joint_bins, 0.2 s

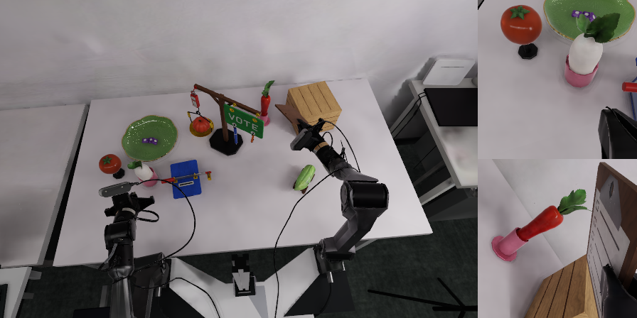R joints -8 98 -43 -36 -49 -29, 457 -255 199, 93 33 -12, 30 -56 77, 5. L joints 10 35 -31 5 42 -6, 208 343 204, 73 18 -66, 22 -98 -2, 0. Camera -148 1 1034, 49 -1 -87, -7 -100 -3

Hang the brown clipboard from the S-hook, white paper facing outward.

132 136 126 116 124 157 0 128 128 128 128 128 128 0
